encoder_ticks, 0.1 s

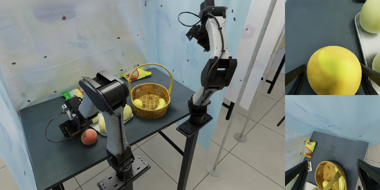R joints -43 59 94 -83 1 41, 154 -373 369, 49 -46 -74, -87 -23 -43, 91. L joints 7 92 33 11 -2 2, 366 276 38, 67 10 -74, 10 -99 -4, 98. Camera -384 459 719, 62 -53 -58, -65 -76 -1
1563,2716,3114,1104,2056,2510,91,2122,3090,2422,2176,2030,2072,98

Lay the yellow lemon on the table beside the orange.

1563,2716,3114,1104,2056,2510,92,2120,3037,2422,2127,2028,2073,98
